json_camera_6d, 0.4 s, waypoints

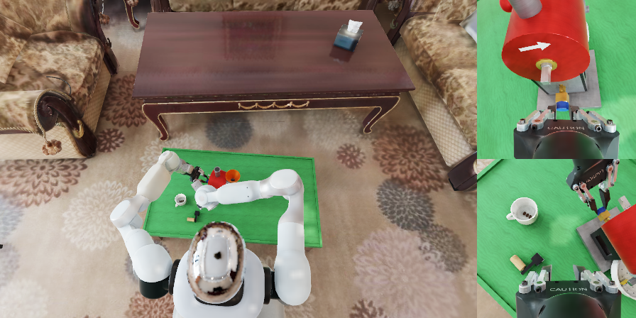R -178 238 1401, -15 27 95, 79 -54 28, 39. L -185 126 1541, 54 40 73, -38 90 -21, 22. Camera 1651, 2 -51 -86
{"right": {"position": [-0.178, 0.238, 1.401], "rotation": [-0.592, -0.795, 0.136, 0.792, -0.542, 0.280], "gripper": 0.039}, "left": {"position": [-0.185, 0.126, 1.541], "rotation": [0.748, 0.162, -0.643, -0.379, 0.900, -0.215], "gripper": 0.022}}

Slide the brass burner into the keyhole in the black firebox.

{"right": {"position": [-0.178, 0.238, 1.401], "rotation": [-0.591, -0.795, 0.136, 0.793, -0.541, 0.281], "gripper": 0.040}, "left": {"position": [-0.178, 0.129, 1.540], "rotation": [0.745, 0.162, -0.647, -0.380, 0.900, -0.213], "gripper": 0.000}}
